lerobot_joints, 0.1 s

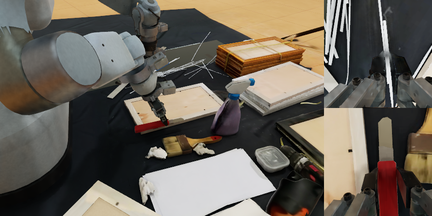R joints -46 55 -38 98 84 -22 59, 349 -101 58, 37 3 -93, 8 -100 0, 23. L joints 36 -50 30 -82 -125 22 -66, 378 219 42, 0 0 -100, 46 -89 0, 6. Camera 146 -757 610, 23 78 -59, 96 -28 0
{"right_j1.pos": -46.4, "right_j2.pos": 55.1, "right_j3.pos": -38.4, "right_j4.pos": 97.9, "right_j5.pos": 83.9, "right_j6.pos": -21.9, "right_j7.pos": 58.8, "right_grip.pos": 23, "left_j1.pos": 36.3, "left_j2.pos": -50.2, "left_j3.pos": 30.2, "left_j4.pos": -81.9, "left_j5.pos": -125.5, "left_j6.pos": 21.9, "left_j7.pos": -65.6, "left_grip.pos": 6}

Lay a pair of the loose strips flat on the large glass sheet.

{"right_j1.pos": -46.4, "right_j2.pos": 55.1, "right_j3.pos": -38.4, "right_j4.pos": 97.9, "right_j5.pos": 83.9, "right_j6.pos": -21.9, "right_j7.pos": 58.8, "right_grip.pos": 0, "left_j1.pos": 38.0, "left_j2.pos": -49.1, "left_j3.pos": 30.3, "left_j4.pos": -84.6, "left_j5.pos": -125.3, "left_j6.pos": 20.1, "left_j7.pos": -65.7, "left_grip.pos": 5}
